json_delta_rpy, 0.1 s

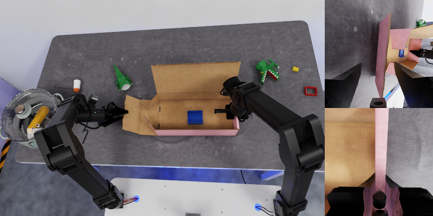R 341 -165 26, 5 0 -100, 0 -100 0, 8. L 336 302 69, 24 -76 -60, 10 -60 80, 61. Camera -13 2 944, 40 14 -91, 4 -99 -13

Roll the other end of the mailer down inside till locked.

{"right": {"grip": 0.00}, "left": {"position": {"x": 0.3, "y": -11.7, "z": 5.0}, "rotation": {"roll": -2.4, "pitch": -0.4, "yaw": 0.0}}}
